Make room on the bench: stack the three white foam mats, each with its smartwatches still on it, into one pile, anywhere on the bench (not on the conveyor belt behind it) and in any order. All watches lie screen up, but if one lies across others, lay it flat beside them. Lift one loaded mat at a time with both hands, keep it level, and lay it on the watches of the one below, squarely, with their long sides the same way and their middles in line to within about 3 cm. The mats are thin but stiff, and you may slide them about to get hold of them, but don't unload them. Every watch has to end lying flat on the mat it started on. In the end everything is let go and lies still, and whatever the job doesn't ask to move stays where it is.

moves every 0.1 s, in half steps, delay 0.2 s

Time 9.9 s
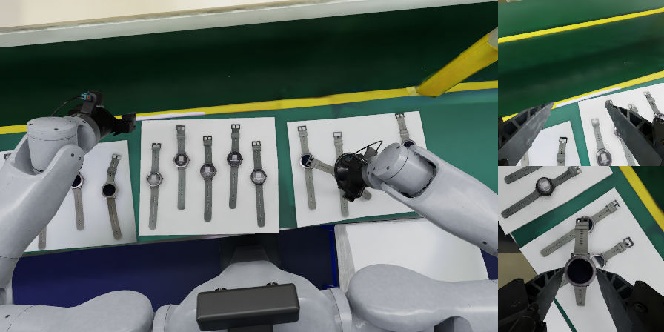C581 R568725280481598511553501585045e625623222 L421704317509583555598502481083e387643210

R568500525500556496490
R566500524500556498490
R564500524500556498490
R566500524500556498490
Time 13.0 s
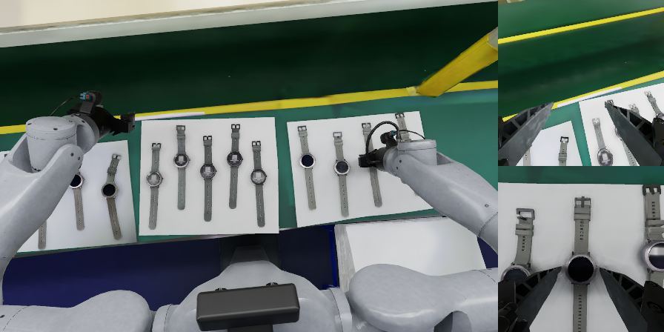C581 R595747295498598521600500510060e624633227 L421703317509583555598502481083e386638211

R504446504 L529520507489498491460
R508426505 L545528512485498485460
R518434506 L563538518478496478464
R526452504 L574546521472496475481
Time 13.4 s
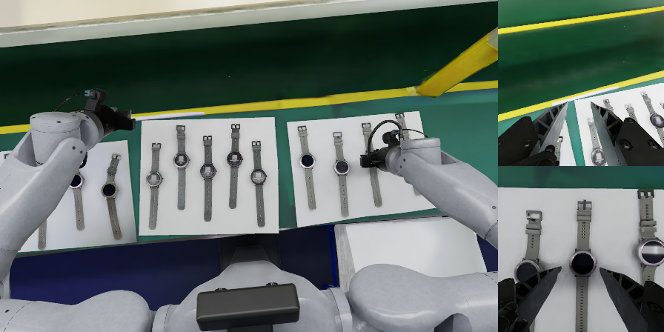C581 R595740294497598519599501510060e624630225 L425706318512586550598496483028e388642215

R540464498506500501460 L584550526470496473500e534534584
R553468497508500501460 L588552526469494471500e538522586
R586482486514502497460 L580550530470494473500
R608492482522504498473 L584552526470496473500
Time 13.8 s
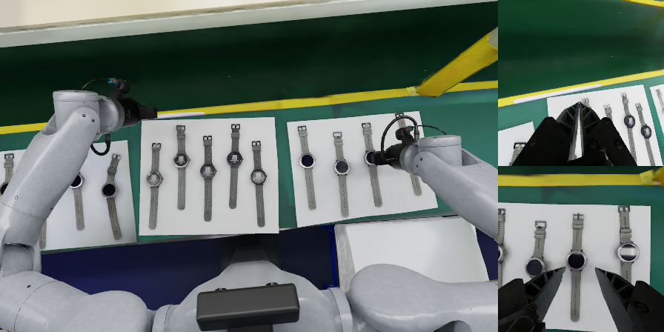C581 R600731294496597522599502511036e625622221 L440717321528591532596473490000e394651229

R633498470524504498488 L578556522472496477500
R641498471526504500500 L568558523478496482500
R634514468520504498500 L557556517485498489500
R617528473516504498500 L547554511491500493500e542506544
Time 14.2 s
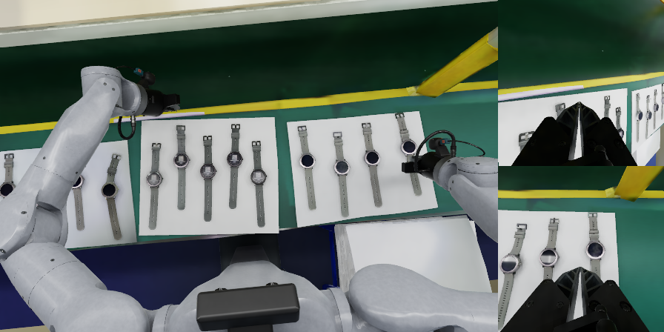C581 R620730292494592540599502511000e624613215 L457728326545588515589455502000e403654244

R578542481510502499500 L535544507494500495500e531498533
R556552485 L520538506
R527540493 L514524505
R514526497 L512516501
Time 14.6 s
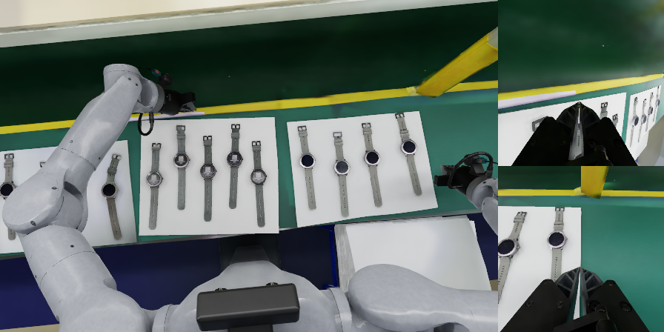C581 R641735288496587550600500509000e624615216 L465737329549586510586450506000e411655252

R504512500 L506510499e505490511
R502504500 L504506498e501488508
hold
hold
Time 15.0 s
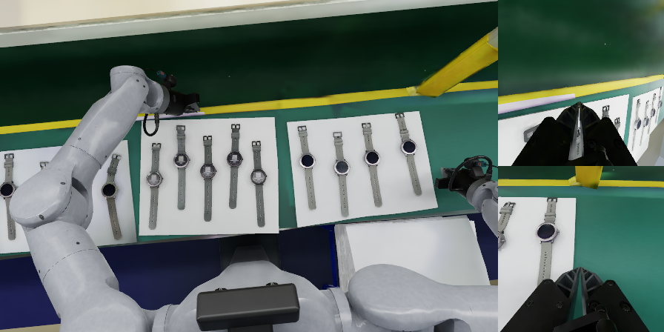C581 R644740287496587549600500510000e625619218 L467740329550586510586450506000e413655254

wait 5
R498508502 L500508498
R498516502 L502516498
R496530502 L504528496
R498536502 L504538496e517500514
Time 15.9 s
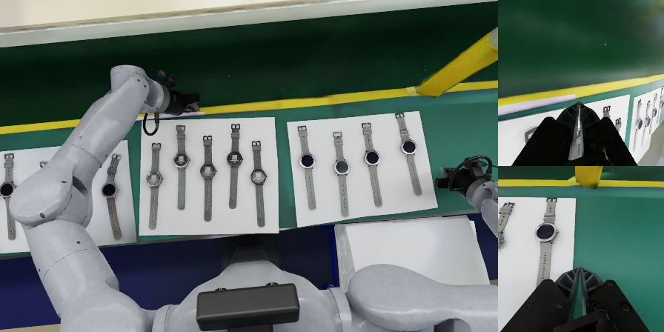C581 R644741287496587550600500509000e625620219 L467741329549587510587450506000e414655255

R496530502 L503532494e515494513
R496520502 L498520498
R498512498 L496510500
R501510492 L492508499
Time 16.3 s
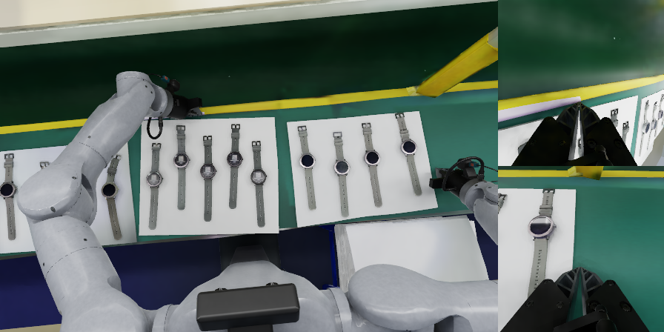C581 R643747288495587550600500509000e625624221 L468747328549587509586450506000e416655257

R503510488 L490510497
R501508488 L490510497e503488508
R501508490 L492508497e503488508
R501508490 L490508495
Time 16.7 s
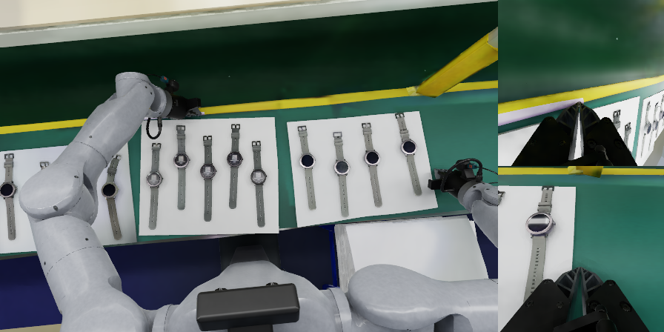C581 R643748287495586550600500509000e625625221 L467748329550586510586449506000e416655257

R499508490 L492508495
R499508490 L492508495
R499508490 L492508495
R499508490 L492508495
R499508490 L492506495
R499508490 L492506495
R499508490 L492506495
R499508490 L494506495
R499508490 L494506495
R499508490 L494506495
R499508490 L494506495
R497504494 L499504494
R492500497 L503502492
R486500497 L502502482
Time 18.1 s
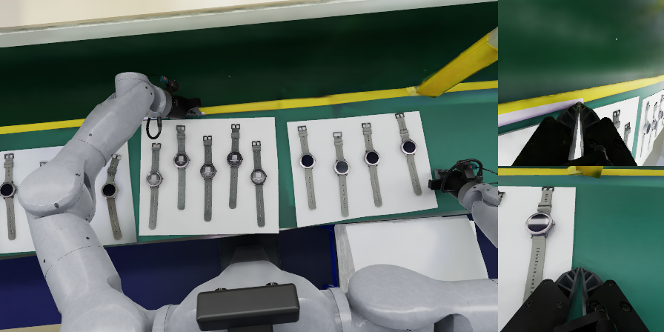C581 R643748287495586551600500509000e625625221 L467748329550586510586449506000e416653258

R482500496 L500502474
R478500496 L497502464e475484488
R476500496 L494502457e471480485
R474500496 L491502451
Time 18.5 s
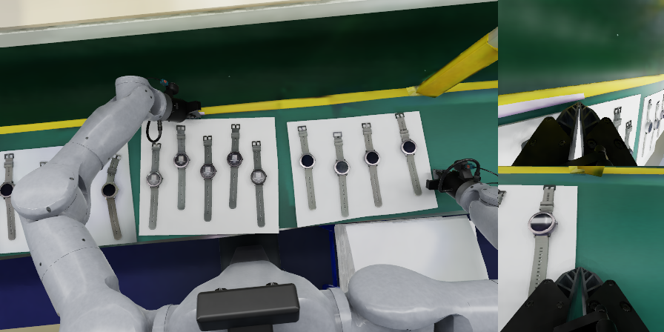C581 R641748287496587550600499509000e625625221 L467748326549586511586450506000e413652256

R474500498 L493502451
R474500498 L494502453
R472500497 L494502455
R476500496 L497500470
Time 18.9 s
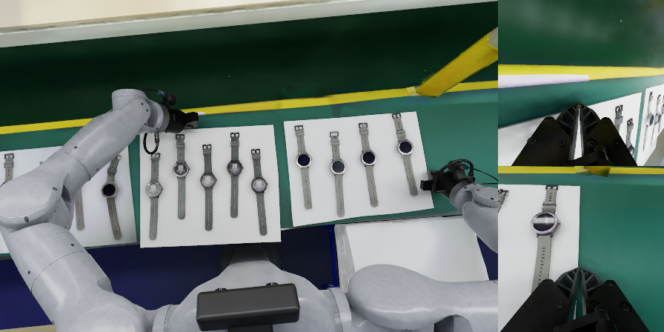C581 R638748286496587550600499509000e625624220 L465748319549587511587450506000e408649252

R482498496 L500500480
R494488499 L503488494
R504478502 L502476504
R507460507 L503460508
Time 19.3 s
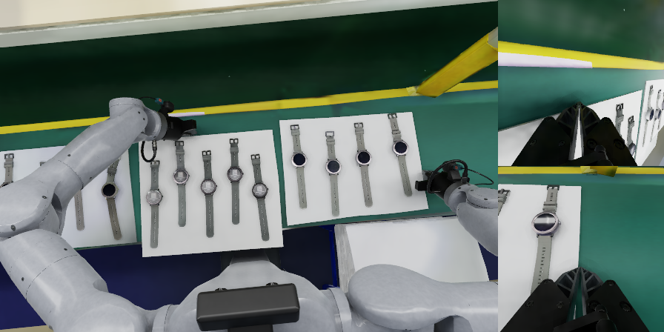C581 R634748286496587549600500509000e625622220 L464748313549587510587451506000e404648249

R507450507 L505450511
R508458505 L507458511e494472503
R506472503 L505470509e497476506
R502486502 L504484504
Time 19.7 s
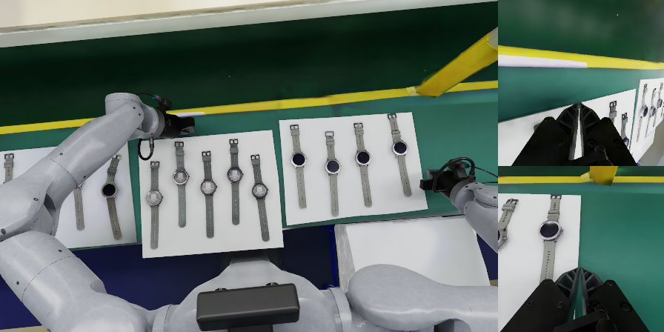C581 R635741286495587549600500509000e625618218 L464742313548587509587451506000e403645248

R502492504 L506490503
R502494502 L506494503
R502494502 L504494502
R502496502 L504494502
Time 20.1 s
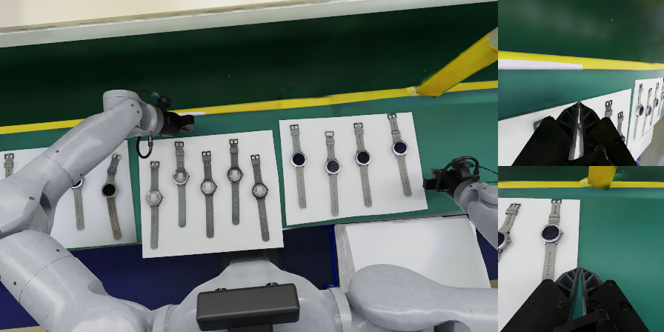C581 R635739286495587549600500509000e624616217 L464740314549587509587451506000e402643249

R500496502 L504494502
L504494502
L504496502
L502498502
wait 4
R494490499 L498492496
R488478499 L497486492
R468468495500498504532 L488474477500500498532
R451462489495498508532 L481464464500502498532
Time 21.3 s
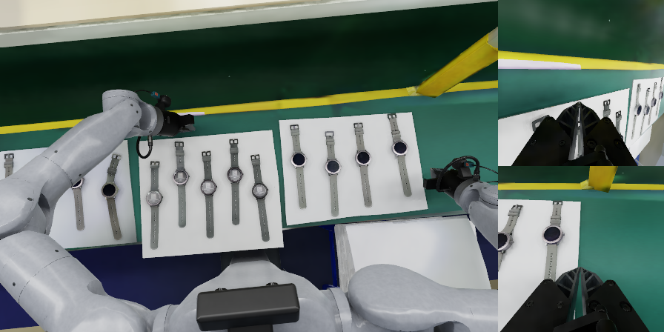C581 R634737286495587549600500509000e624615216 L464738314549587509587450506000e401642248

R421474486491496515522 L469472447498500496522
R401486487486494521505 L466480434499500494505
R383494483484492525500 L456494417499500492500
R375494484484492525500 L455500407499500490500
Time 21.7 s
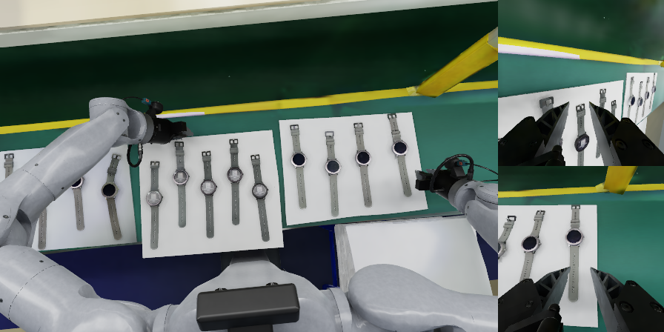C581 R621732284487589544599508511031e623610213 L460732306552585509585448505032e395639239

R371496482483490527500 L449506399497498490500
R367496483483490527500 L451504399497500490500
R367496483481492526500 L449504401495500489500
R365496483481490528500 L451504401495498489500
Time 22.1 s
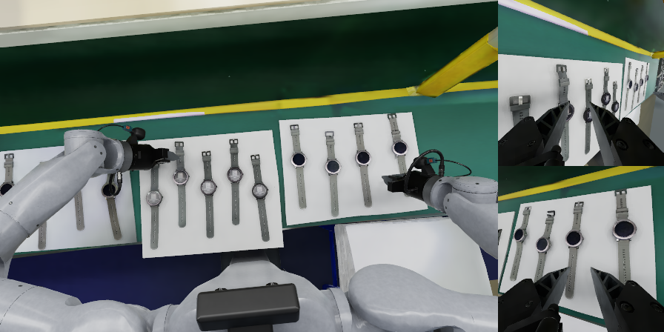C581 R596731279469590531595527515031e623611213 L451731288558581509581441504032e388635223

R365496483483490529500 L449504401497498490500
R363496483483490529500 L451504399497498490500
R366496471481492526500 L449504401497498490500
R371498460482492524500 L451504401497498490500
